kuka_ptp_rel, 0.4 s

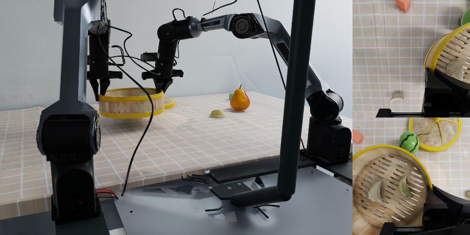R joints 34 130 -117 -14 62 35, 473 -37 99, 39 1 -92, 5 -100 1, 8. L joints -16 119 -105 5 66 -20, 463 175 101, 23 2 -97, 3 -100 -1, 8. Camera -547 330 293, 89 -37 -25, -39 -92 0

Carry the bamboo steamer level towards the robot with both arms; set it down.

R: PTP_REL {A1 -0.04, A2 -0.12, A3 0.15, A4 0.01, A5 -0.05, A6 -0.05}
R: GRIP(0.0)
L: PTP_REL {A1 -0.12, A2 -0.03, A3 -0.02, A4 0.03, A5 0.05, A6 -0.13}
L: GRIP(0.0)
